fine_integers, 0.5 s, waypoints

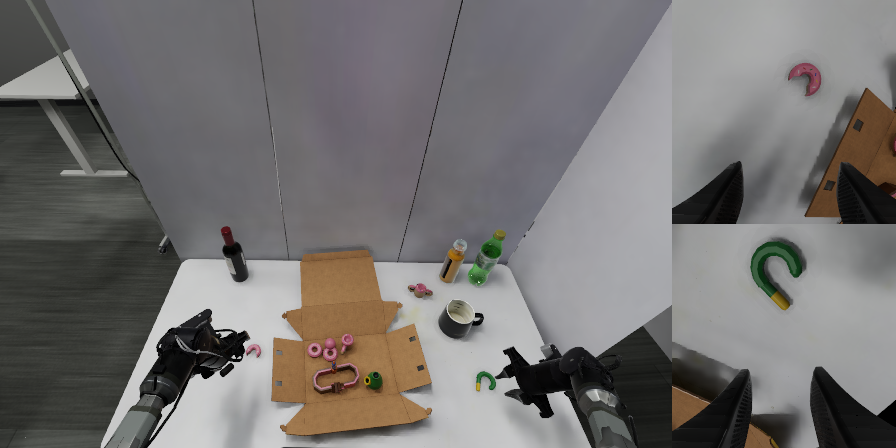R 241 -373 133, 21 24 -95, -88 -38 -29, 31. L 264 291 179, 30 -4 -95, 54 -81 21, 52. Camera -46 32 945, 71 2 -71, 3 -100 1
24075,-37275,13253,-23771,15183,-668,3106,26379,29109,17895,28408,8998,4156,5220

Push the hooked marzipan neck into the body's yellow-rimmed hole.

27956,-39965,8432,-17636,19659,3731,3022,19534,35412,21478,30363,3788,9829,5118
